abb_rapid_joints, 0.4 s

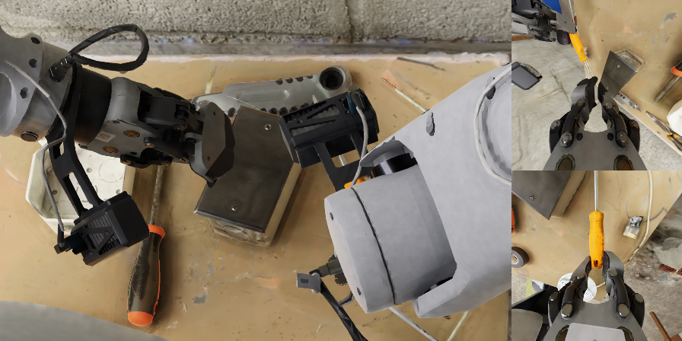R joints 16 -70 -60 -109 49 32 -6, 344 -115 71, 30 16 -94, 43 -90 -1, 19. L joints 40 -60 -22 -72 157 -7 47, 412 24 107, 1 -77 -64, -1 64 -77, 0. Camera -4 -180 979, 41 18 -89, 11 -98 -14
T_ROB_R: MoveAbsJ [15.6,-70.2,-59.8,-108.7,48.9,32.4,-5.9], vmax, fine, tool0;
T_ROB_R: g_MoveTo 19.5;
T_ROB_L: MoveAbsJ [40.1,-59.5,-22.0,-71.8,157.3,-6.9,47.1], vmax, fine, tool0;
T_ROB_L: g_MoveTo 0.0;

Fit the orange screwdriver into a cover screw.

T_ROB_R: MoveAbsJ [20.6,-74.3,-66.6,-106.4,35.7,20.3,0.0], vmax, fine, tool0;
T_ROB_R: g_MoveTo 0.0;
